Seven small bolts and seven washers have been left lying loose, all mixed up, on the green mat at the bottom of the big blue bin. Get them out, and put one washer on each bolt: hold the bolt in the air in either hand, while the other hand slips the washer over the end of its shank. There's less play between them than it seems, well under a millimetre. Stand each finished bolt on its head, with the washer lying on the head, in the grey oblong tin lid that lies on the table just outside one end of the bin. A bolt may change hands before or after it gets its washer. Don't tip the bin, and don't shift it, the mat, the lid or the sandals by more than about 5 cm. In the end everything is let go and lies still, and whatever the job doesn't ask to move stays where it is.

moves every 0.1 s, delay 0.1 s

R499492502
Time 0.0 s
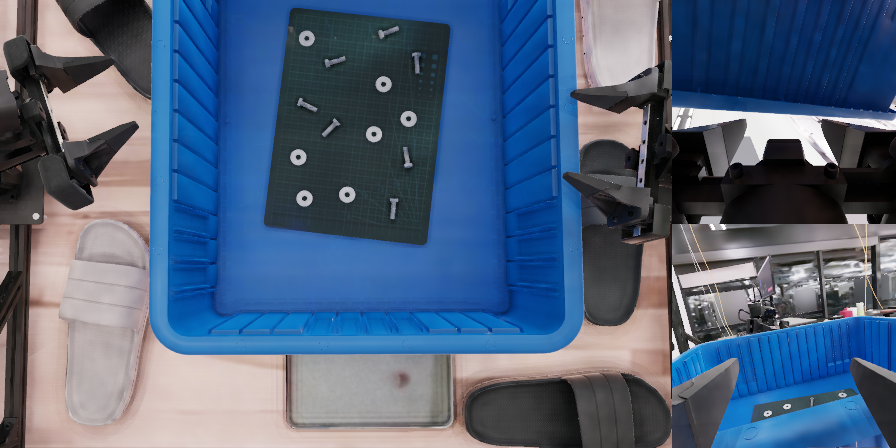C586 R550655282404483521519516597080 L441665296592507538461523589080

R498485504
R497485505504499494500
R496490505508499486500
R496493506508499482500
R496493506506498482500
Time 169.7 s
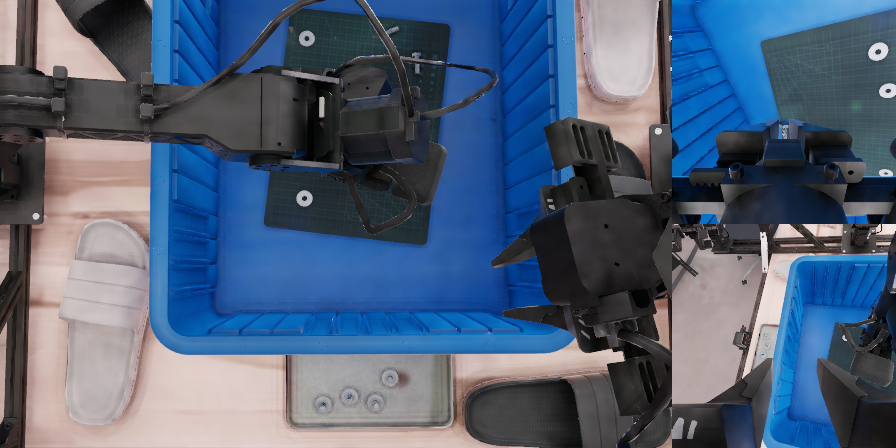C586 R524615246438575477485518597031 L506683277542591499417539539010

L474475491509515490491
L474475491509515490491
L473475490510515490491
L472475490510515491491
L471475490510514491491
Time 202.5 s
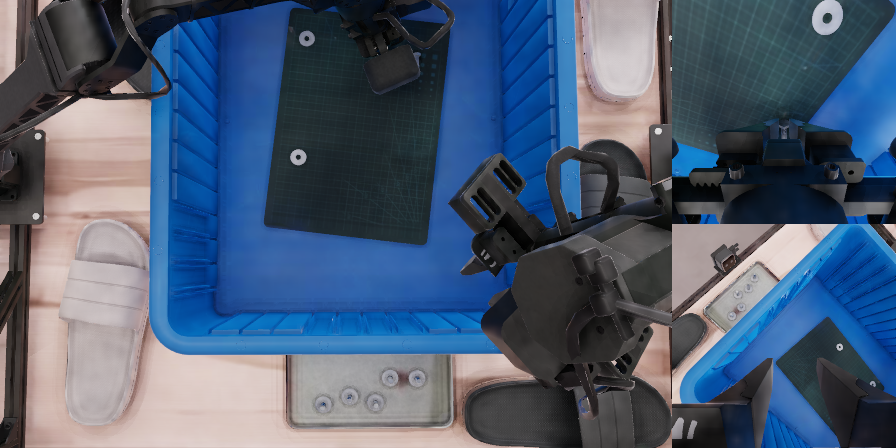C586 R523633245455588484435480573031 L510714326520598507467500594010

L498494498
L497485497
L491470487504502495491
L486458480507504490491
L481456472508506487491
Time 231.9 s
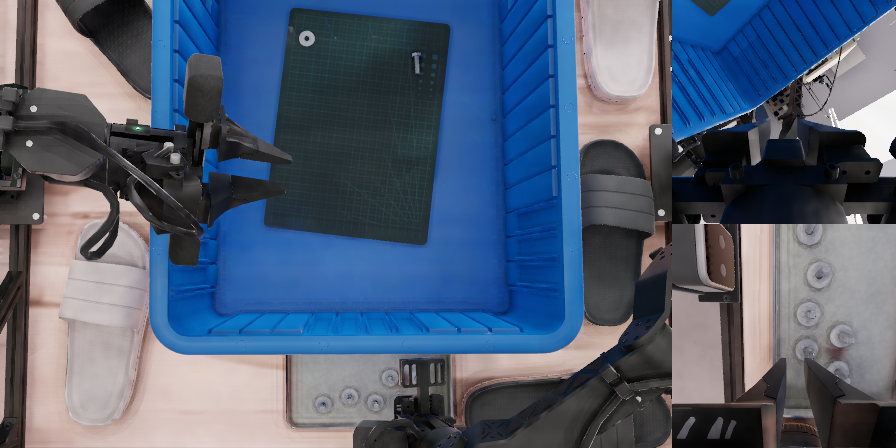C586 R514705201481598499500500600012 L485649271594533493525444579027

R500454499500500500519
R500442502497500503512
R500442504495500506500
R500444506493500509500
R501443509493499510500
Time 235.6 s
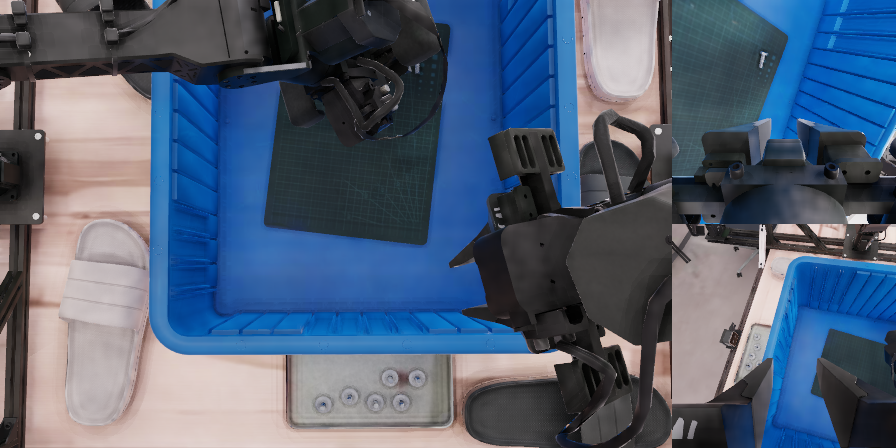C586 R517620246439576479479510597031 L514685307554583512581445521027

L503546536507512518500
L500540531505511515500
L498534526503509512500
L497525518501507509500
L498515511501504505500
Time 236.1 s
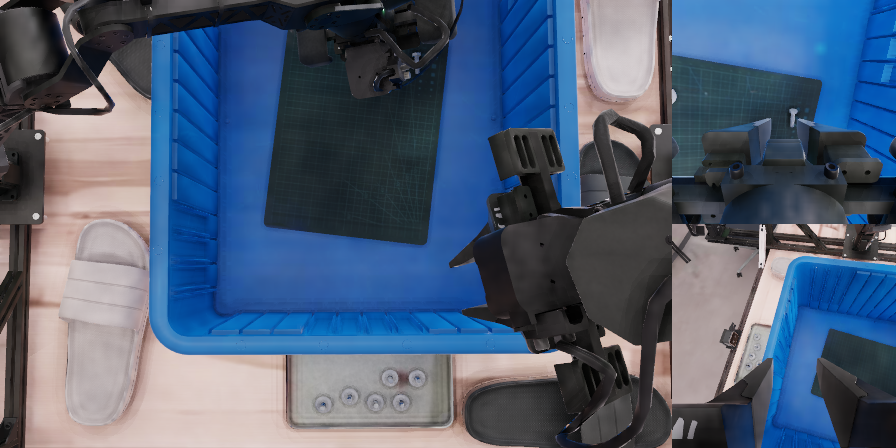C586 R517620246439576479479510597031 L513703321535593511593465503027

L499506503
hold
hold
hold
hold
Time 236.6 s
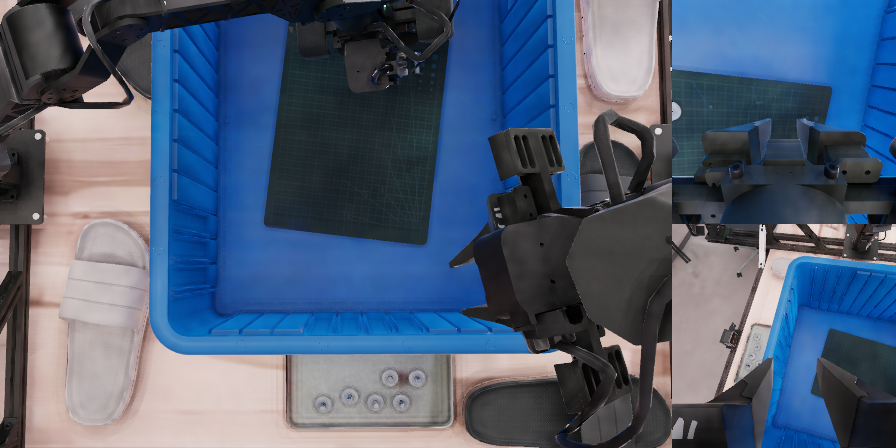C586 R517620246439576479479510597031 L513706323532594510595468500027

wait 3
L505500499500500500492
L510501497500500500492
L511502496500500500494
L509503496
L508503496
L508502497
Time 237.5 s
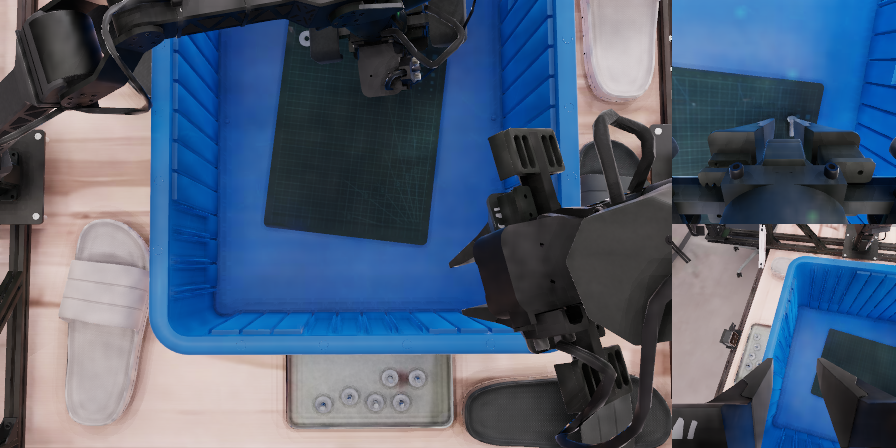C586 R517620246439576479479510597031 L517707321532594510595467500020

L505501499
L504503499
L503505499
L503505499
L503506498
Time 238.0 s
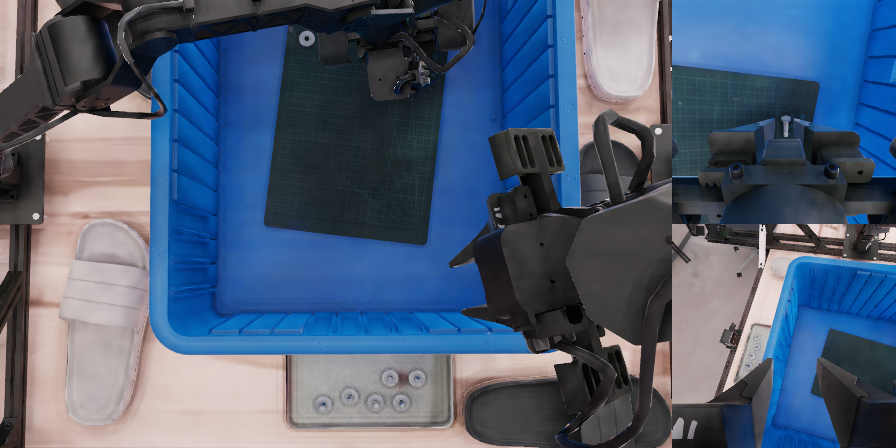C586 R517620246439576479479510597031 L519708321532594510595468500020

L503504499
L503504499
L503504499
L502503499
L501503500
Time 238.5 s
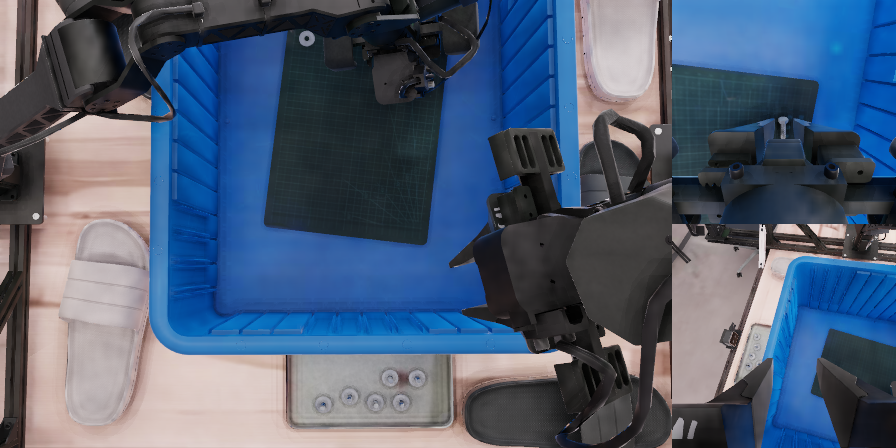C586 R517620246439576479479510597031 L521710320532594510595468500020

L501504499
L501505500
L500506499
L500505499
L500505500
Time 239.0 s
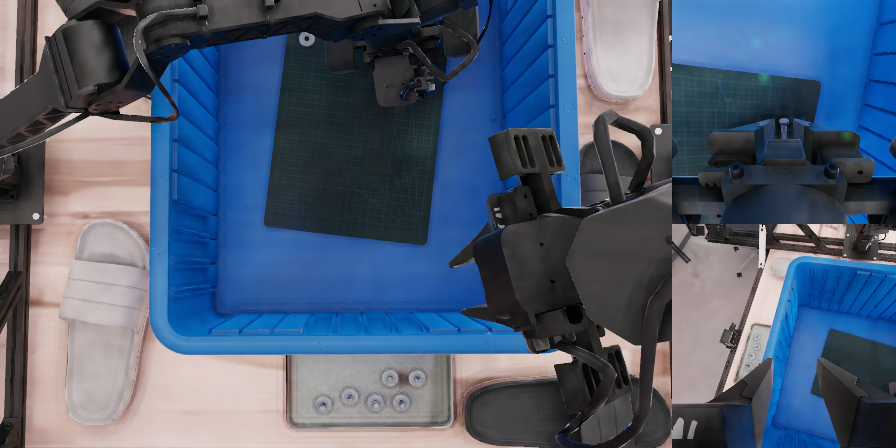C586 R517620246439576479479510597031 L521712320532594510595468500020

L501504500
L500503500
hold
L499502500
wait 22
L500500500500500500481
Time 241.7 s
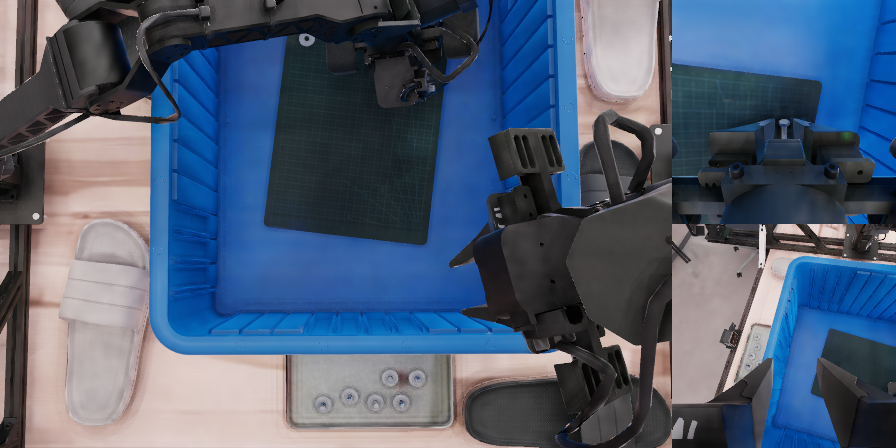C586 R517620246439576479479510597031 L521713320533594510594467500020

L500502500500500500481
L500501500500500500491
L500500500500500500492
L501482500500500499492
L501465500500500497492
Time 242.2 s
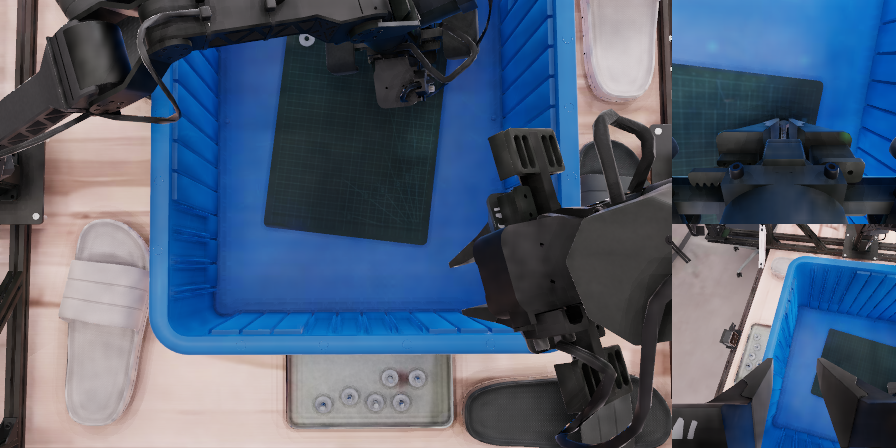C586 R517620246439576479479510597031 L521712320532594510595468500010

L501472500492478495492
L502488500484457494492
L501500500478446494492
L500499500478445494492
L500498500479445494492
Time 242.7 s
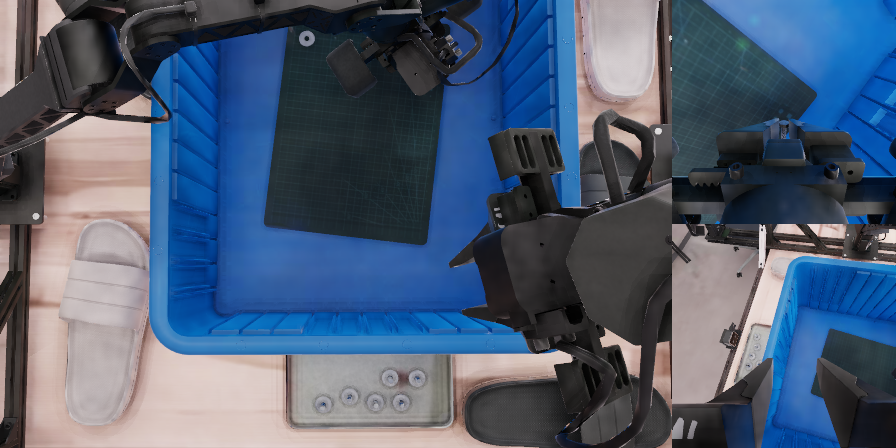C586 R517620246439576479479510597031 L521706320533594510569469565010

L501498500479446494492
L501498500478446493492
L501499500478447494492
L490484488487468492492
L480467475498490490492
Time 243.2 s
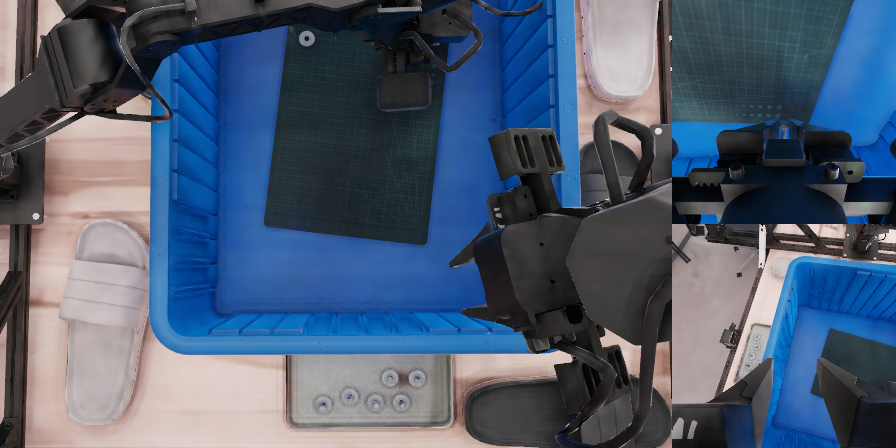C586 R517620246439576479479510597031 L521704319533594509494493600010

L472462467503502489492
L472463466502502488492
L470466466500502488492
L470466465500502488492
L469466464499502488492
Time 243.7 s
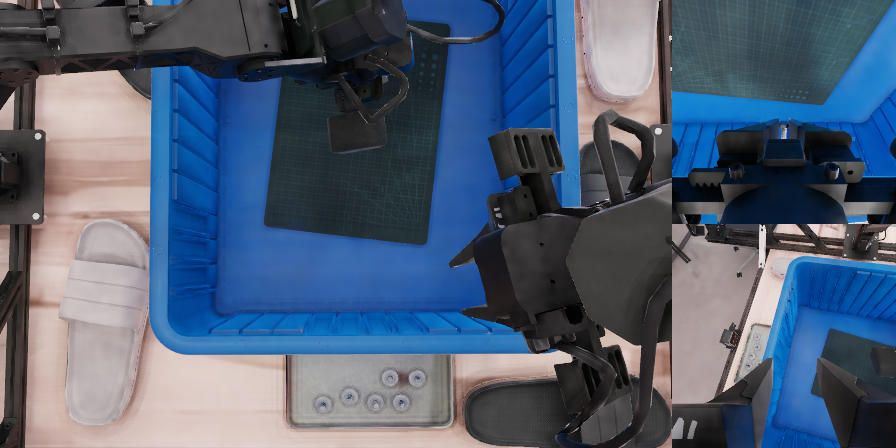C586 R517620246439576479479510597031 L506685302552585510492493599010

L470466465499501488492
L470467465498502488492
L469468465497502488492
L469468464496502488492
L469467464496502488492
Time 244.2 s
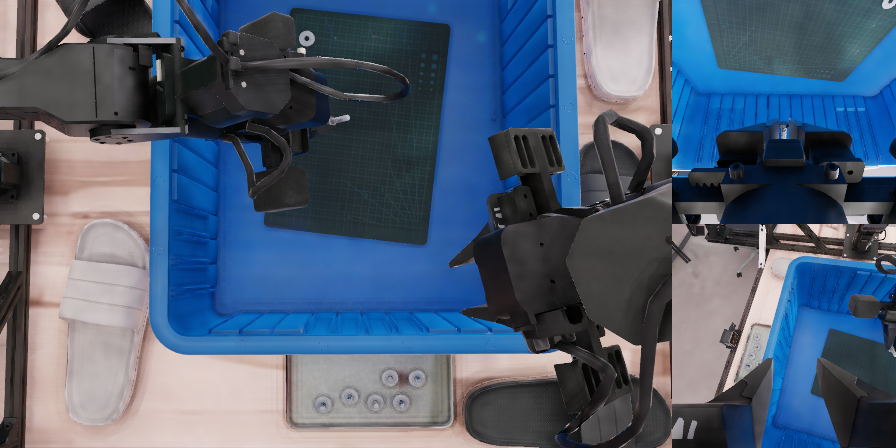C586 R517620246439576479479510597031 L491669284569573506493499600010

L469467464495502488492
L469467464494503488492
L469467464493503489492
L468468464492503489492
L468468464492502489492
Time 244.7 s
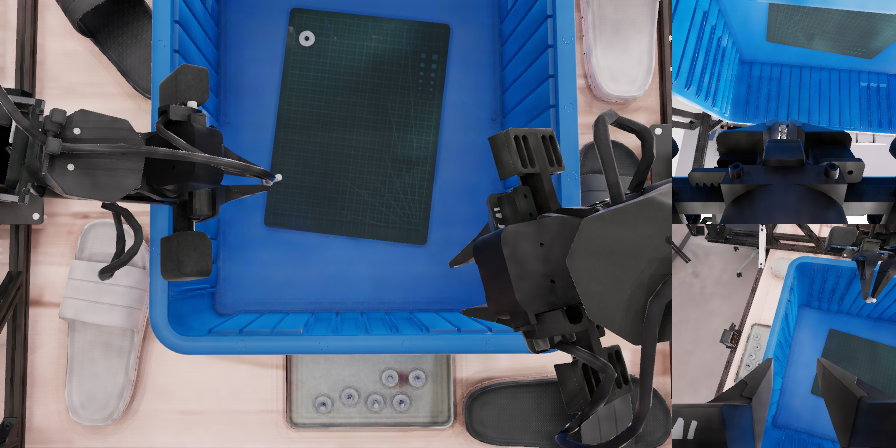C586 R517620246439576479479510597031 L476652266581558496498510600010

L468468464491503489492
L481480479494502493492
L493493493498501498492
hold
hold
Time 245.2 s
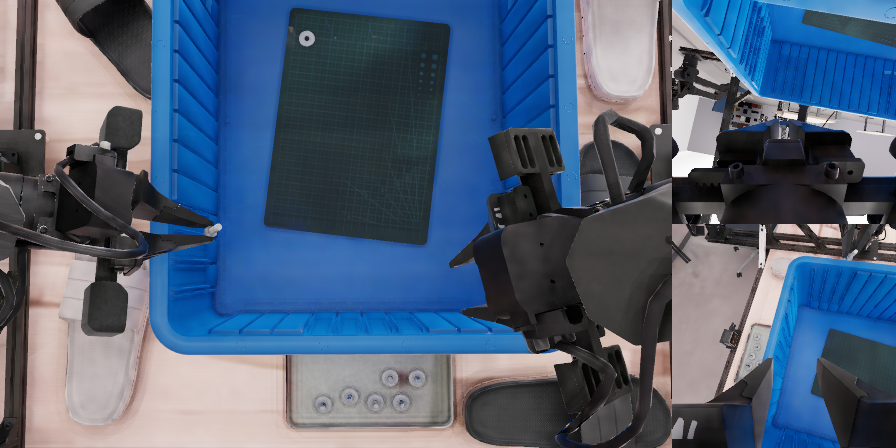C586 R517620246439576479479510597031 L468645257586549490502517598010

hold
hold
R494504503501501499500
R475520514504503496500
R452540530507504493500
R434562549509505490500
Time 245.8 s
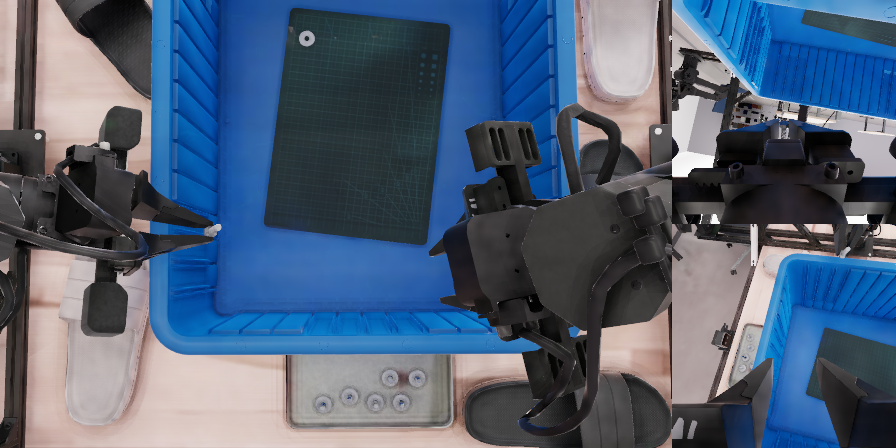C586 R508627252442580485483506598031 L468644257586549490502517599010

R428581570509507487500
R433596591508507485500
R447607605507507484500
R467612611504506484500
R488608607502506485500
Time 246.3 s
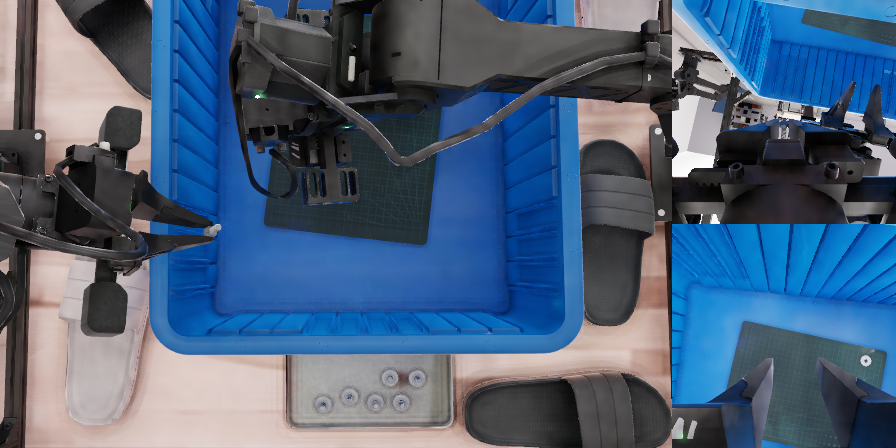C586 R482671292461592500494497600031 L468644257586549490502517599010

R504596593500505487500
R512575570499504491500
R510546541498502495500
R504519516
R500502502
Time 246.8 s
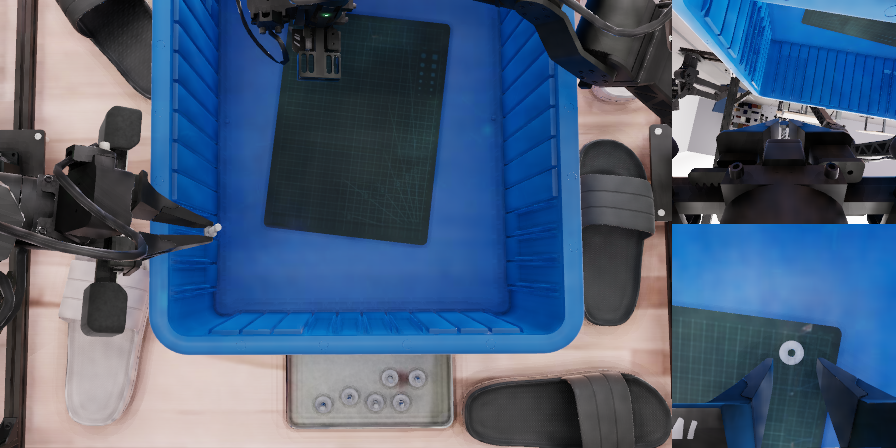C586 R485709327478597501501500600031 L468644257586549490502517599010

hold
hold
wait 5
R498504499
R497506500
R498508500
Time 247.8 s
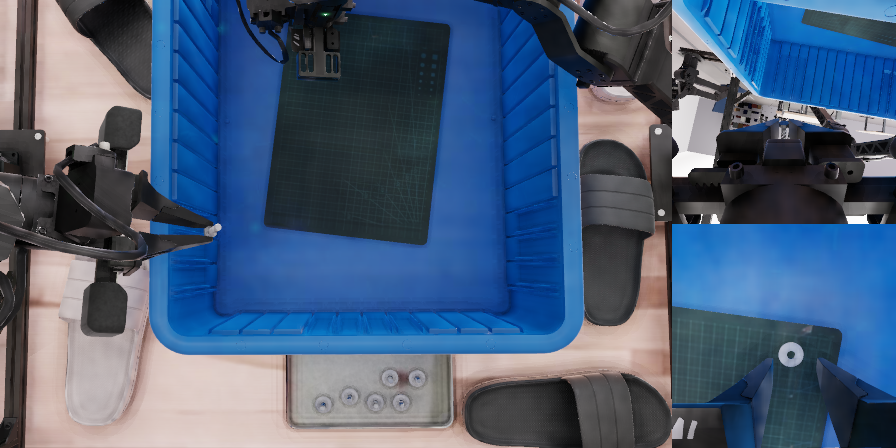C586 R484710327477597501500500600031 L468644257586549490502517599010

R499508500
R499508500
R499509499
R499507499
R500506500
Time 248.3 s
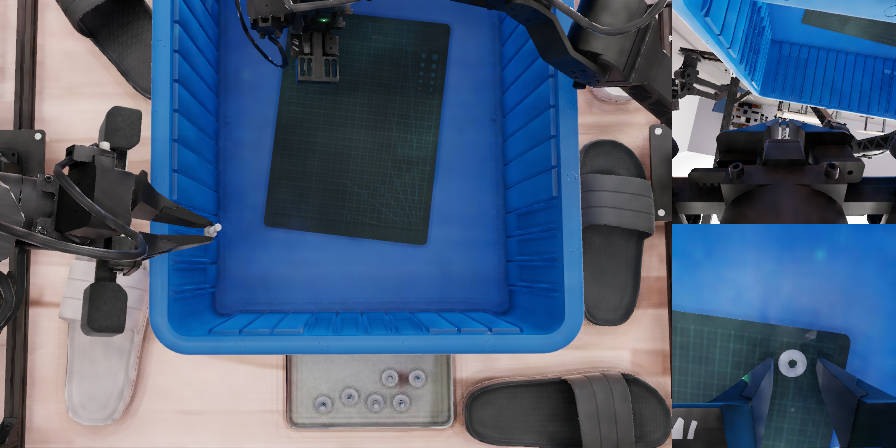C586 R484713327477597501500500600031 L468644257586549490502517599010

R501504501500500500469
R500501500500500500469
R500501500500500500480
R500501500500500500481
R501501500500500499481
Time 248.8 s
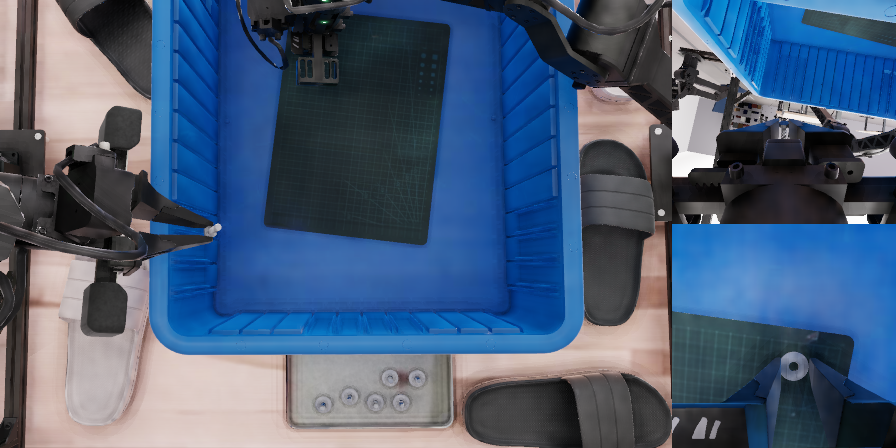C586 R484714327477597501500499600020 L468644257586549490502517599010

R502494500
R504487500
R507475499
R509466499
R506476500
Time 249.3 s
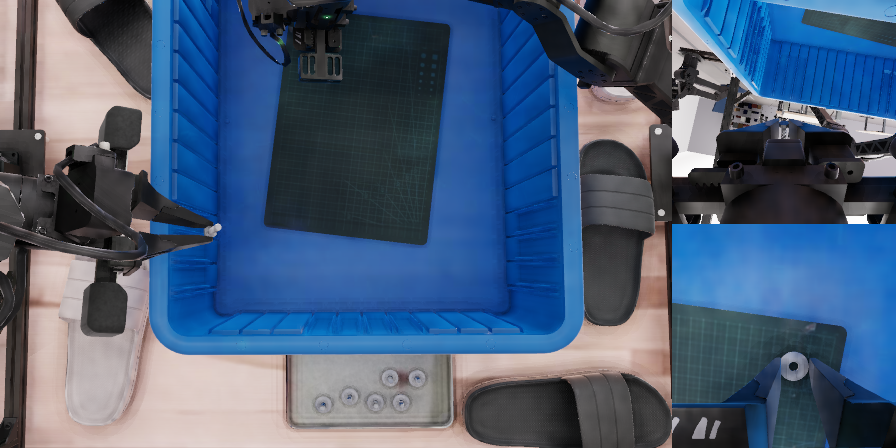C586 R485708326478598500501500600020 L468644257586549490502517599010

R502491500
hold
hold
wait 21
R499496495500500501490
R497485482500500503490
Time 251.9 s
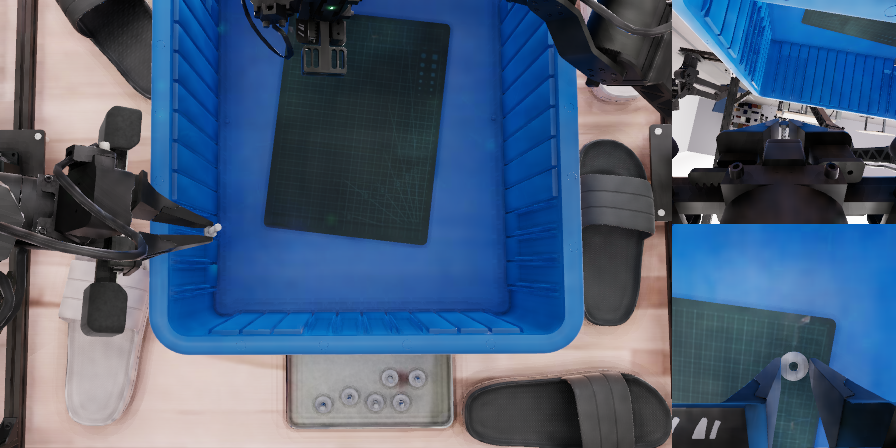C586 R486703326477597500501500600020 L468644257586549490502517599010

R495468463500501506490
R496453444500501509490
R502444431499501512490
R511442423497501513490
R520442420494501514490
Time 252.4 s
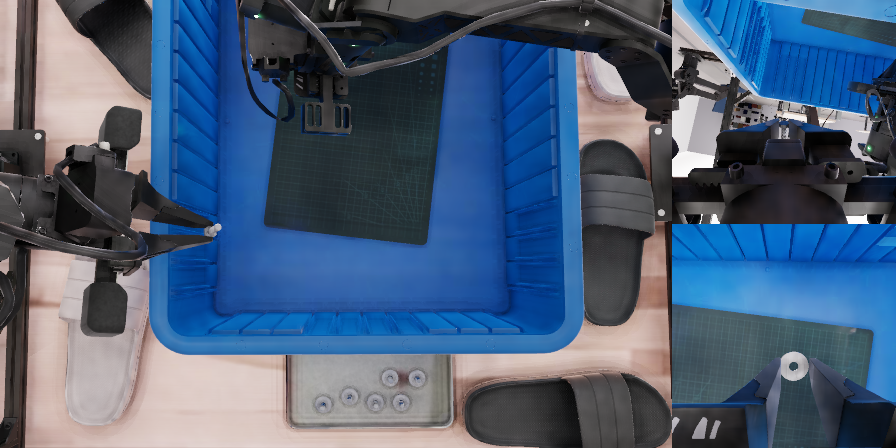C586 R485683302464593501501500600020 L468644257586549490502517599010

R529446422493500513490
R536452429492500513490
R539460439491500511490
R537469451491500509490
R530479465492499507490
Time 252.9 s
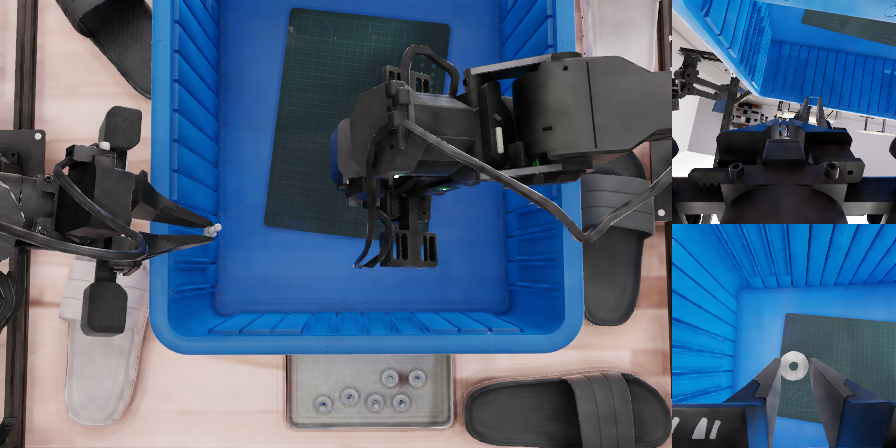C586 R500658267445583490501512599020 L468644257586549490502517599010

R519488480495499504490
R508496493
R502499498
hold
hold
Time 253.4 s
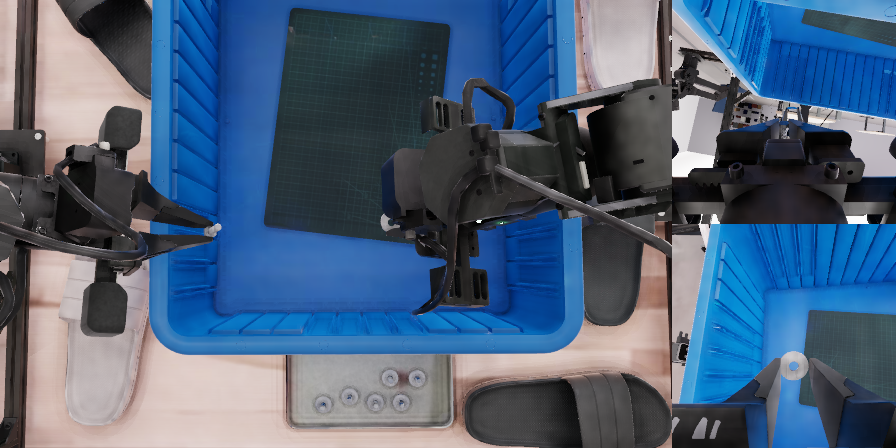C586 R507654260441580486500517598020 L468644257586549490502517599010

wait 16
L505502499
L518508497
L534513496
L546521496
L552527497
L552532500
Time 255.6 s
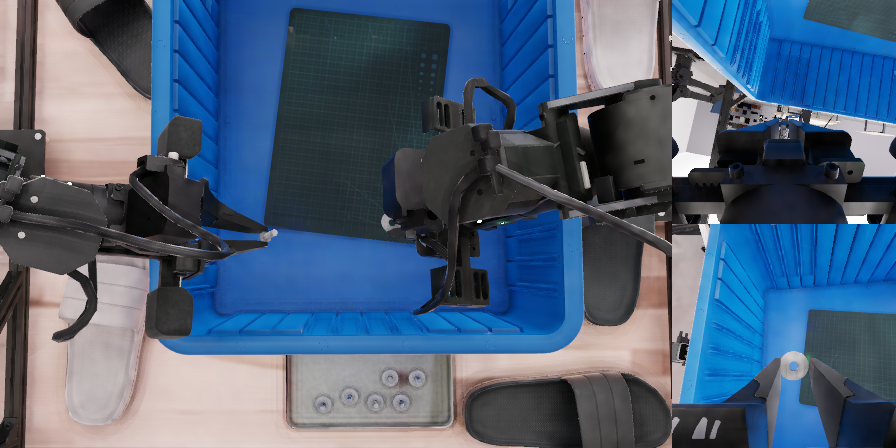C586 R507654260441580486500517598020 L482651256586550490501517599010

L547533503
L537529505
L523519504
L510508501
L502501499
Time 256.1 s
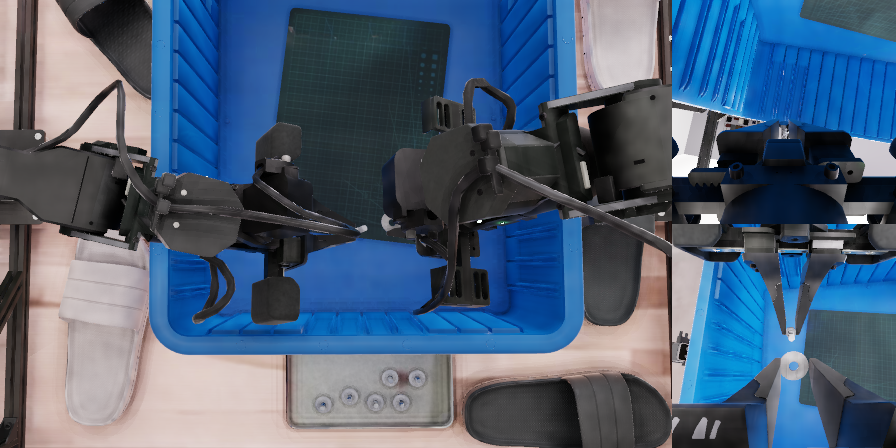C586 R507654260441580486500517598020 L500665257586550490501517599010

L501499499
hold
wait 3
R498500500500501502490
R496502500500501505490
R493504499501501509490
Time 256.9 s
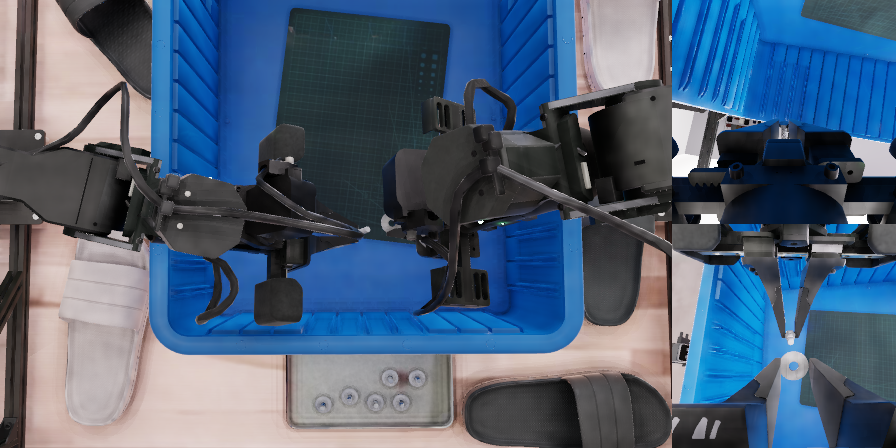C586 R507654260440579486500518598020 L500664257586550490502517599010

R491506498501502512490
R491506497500503514490
R494505498500503515490
R496503499500503515490
R499504500500503513490
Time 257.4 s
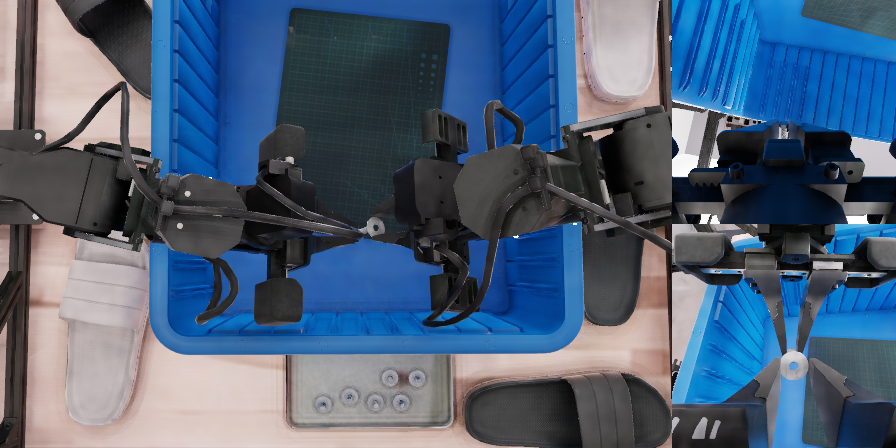C586 R503656259423563489500517599020 L500664257586550490502517599010

R500503500499502511490
R501502500499501507490
hold
hold
hold
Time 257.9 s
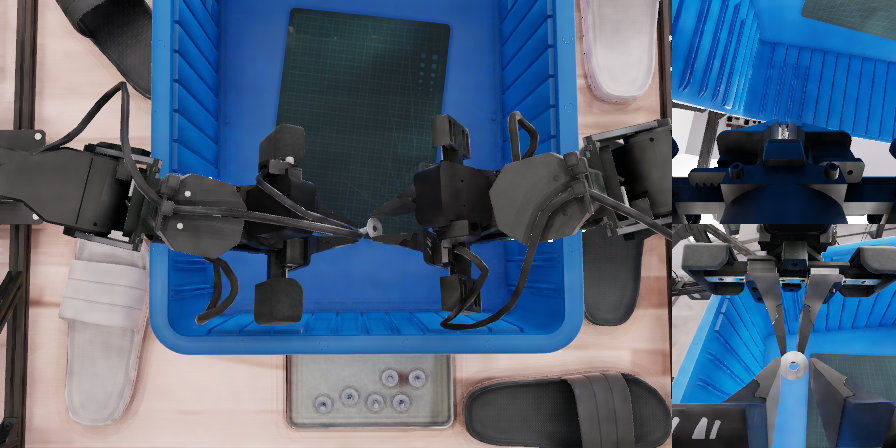C586 R503657259415553491500517598020 L500664257586550490502517599010

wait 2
R499500500
R498501500
R497501499
R498501499
R498502500
R498503500
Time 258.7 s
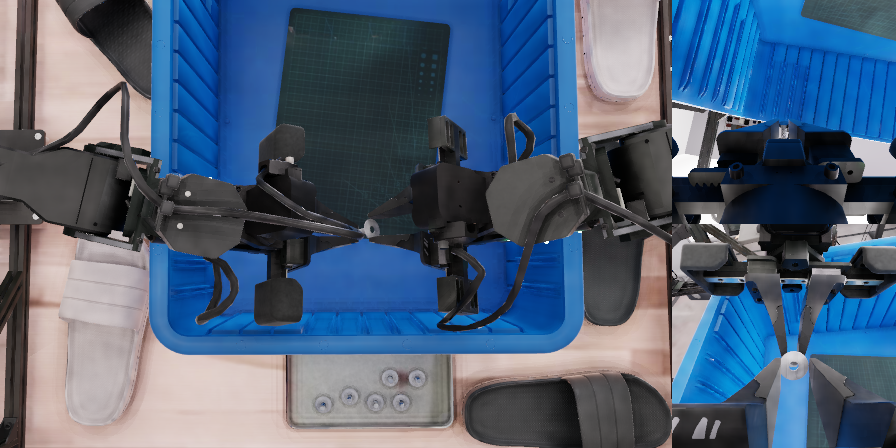C586 R502658259415552491500517598020 L500664257586550490502517599010

R498502500
R499503499
R499502499
R500500500
R500500500
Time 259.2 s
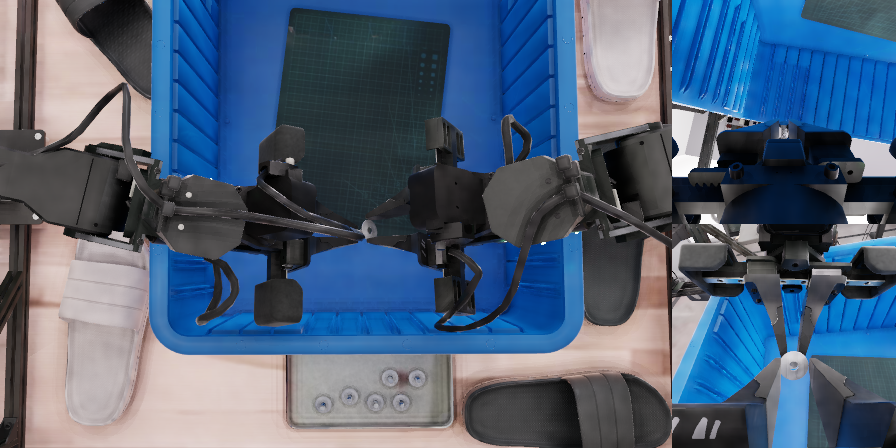C586 R502658259415552491500518598020 L500665257586550490502517599010

hold
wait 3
R499501500
R497501500
R496500500
R498500500500500499490
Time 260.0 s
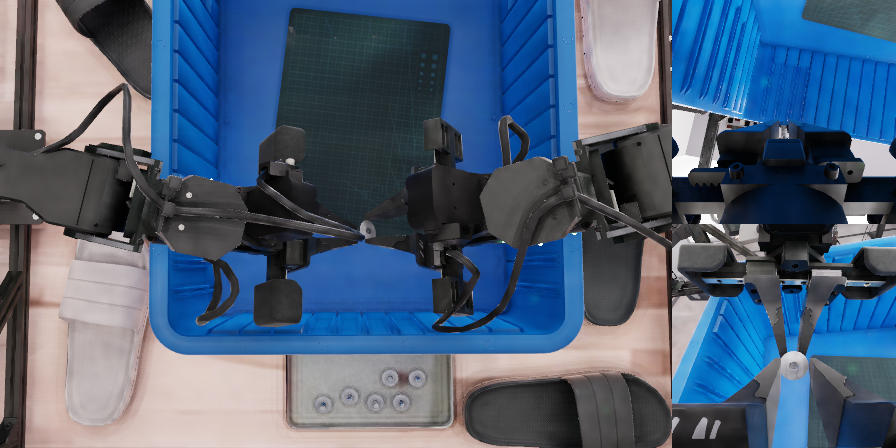C586 R501658259415553491500517598020 L500665256586550490502517599010

R499500500500500498490
R498501499501500493490
R498502499502501488490
R498502499503501485490
R497501499503500485490
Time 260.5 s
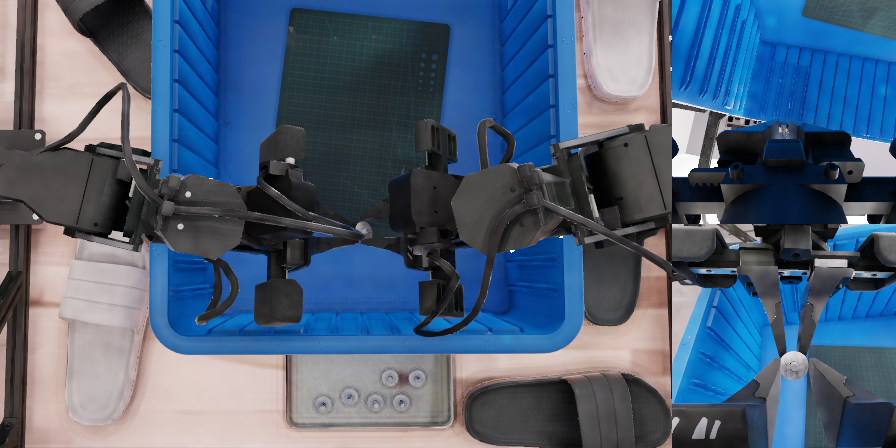C586 R500660258424565493503515599020 L500665256586550490502517598010

R498500499502500491490
R499500500501500497490
hold
hold
R500498501
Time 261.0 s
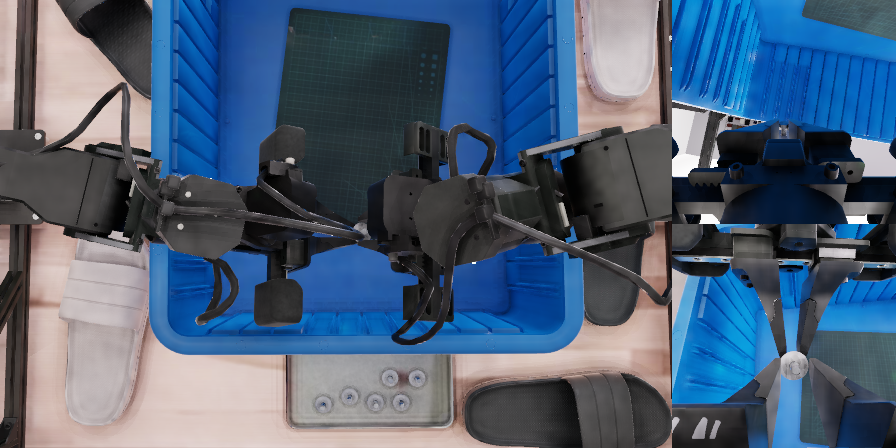C586 R500661258430571494504512599020 L500665256586550490502517598010

R500498501
hold
R499499500500500500514
R500500500500500500505
hold
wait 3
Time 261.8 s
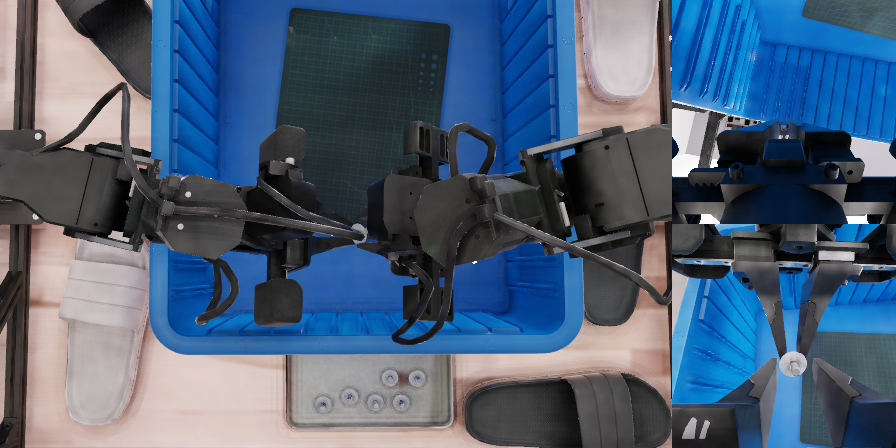C586 R500660258430571494504512599025 L500665256586550490502517599010

hold
R500501499497497499495
R501502499495494498495
R501501499496496499477
R500500499498499500479
R500500499500500500490
hold
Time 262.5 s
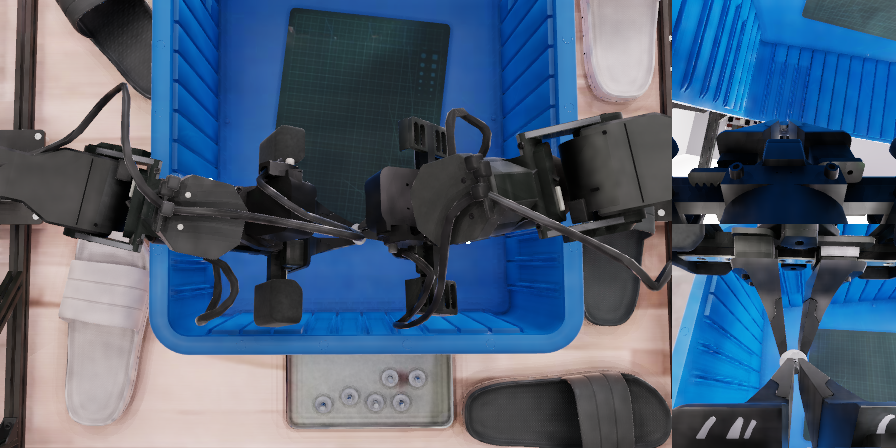C586 R500661258431572488500517599003 L500665256586550490502517598009

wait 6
L500500500500500500520
L499501501500500500520
L500500500500500500516
hold
hold
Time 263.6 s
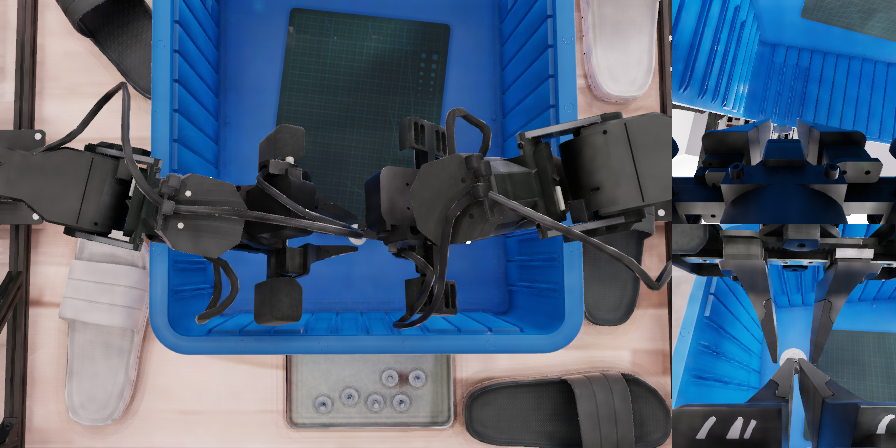C586 R500661258431572488500517599003 L500665257586550490502517599027

hold
hold
L491494501
L482488502
L468478509
L458471515
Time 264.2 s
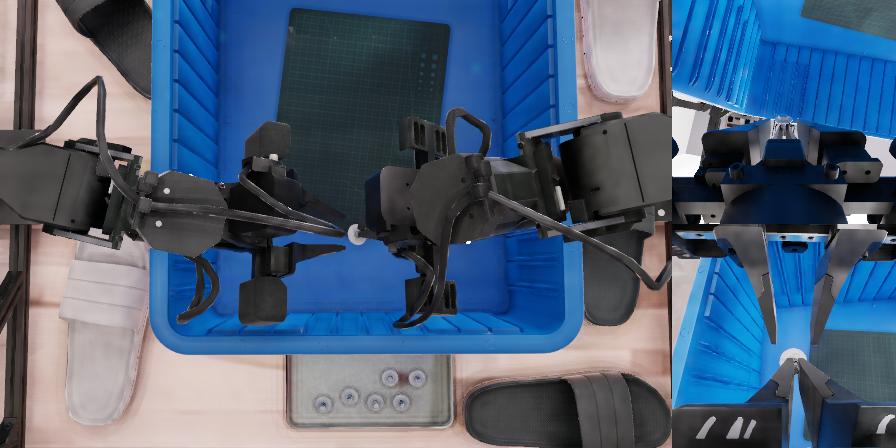C586 R500661258431572488500517599003 L494660258586550490502517599027

L453467518
L454467518
L472481511
L491494503
hold
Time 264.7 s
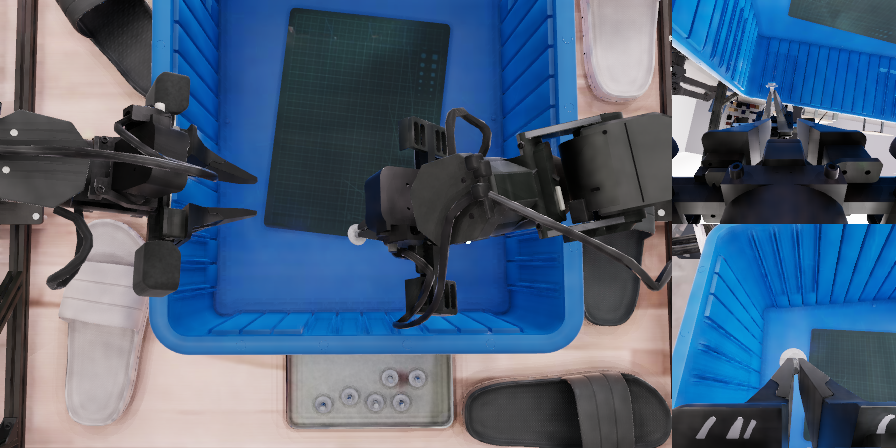C586 R500661258431572488500517599003 L477648265586549490501517599027

hold
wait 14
R506485486498498501497
R512468470497495502497
R515462460497494503497
R516465458497494503497
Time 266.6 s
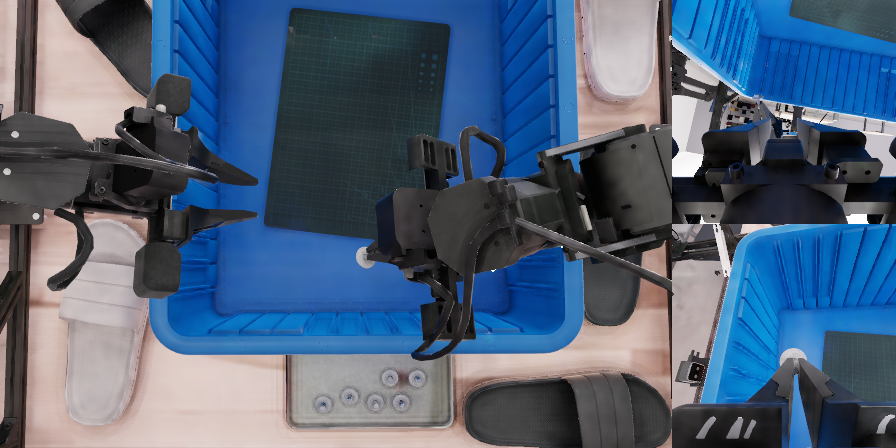C586 R503653250431570483496519598003 L477648264586549490501517599027

R517468457496494502498
R517467457496494502497
R517468457496494503497
R517469457496494502497
R517470456495494502497
